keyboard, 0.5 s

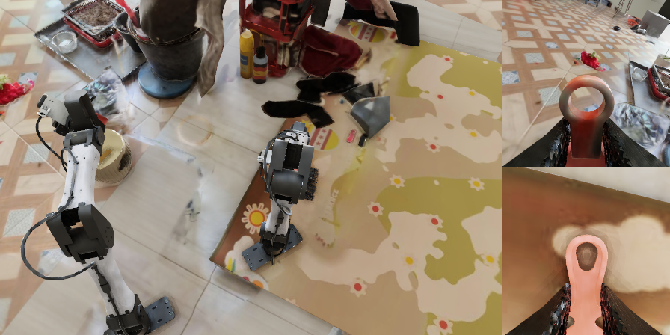R 105 1010 522, -18 98 4, 27 1 96, 28. L -584 737 581, -83 30 48, 40 -28 87, 30. Camera 1027, 0 88 48, 100 0 0

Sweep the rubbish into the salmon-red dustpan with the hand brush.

R> x28 L> r1 x30
